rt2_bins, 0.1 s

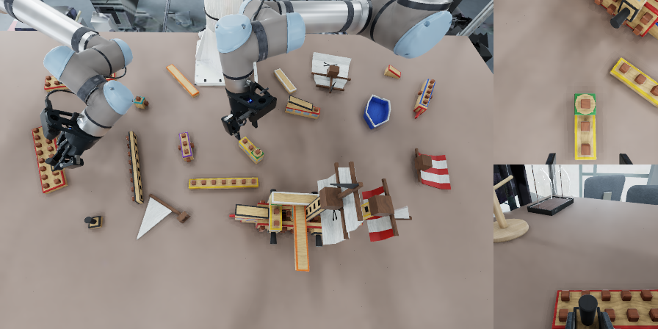R 483 -514 66, 35 -76 -54, -91 -42 0, 31. L 410 57 100, 17 13 -98, 61 -79 0, 68. Camera 803 7 704, -42 7 -91, 6 100 5

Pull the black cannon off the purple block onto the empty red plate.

0 128 128 128 128 128 128 254 128 128 128 128 128 128 59
